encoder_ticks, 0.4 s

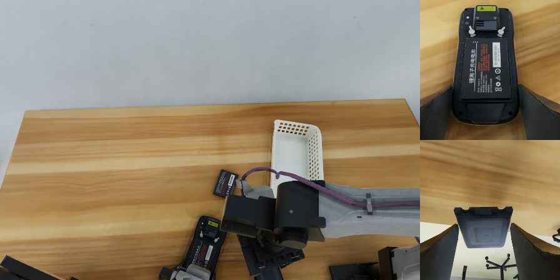R joints 74 93 64 -60 0 63, 40 -68 75, 0 2 -100, 20 -98 -2, 59. L joints -115 100 33 -26 -73 -93, 48 74 18, 87 -39 -30, -40 -91 1, 72. Camera -52 85 725, 52 -8 -85, -8 -100 4
2894,3101,2777,1360,2047,2764,59,744,3186,2425,1758,1221,985,72

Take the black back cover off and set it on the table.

2908,3142,2742,1413,2050,2780,19,748,3184,2417,1751,1233,981,30
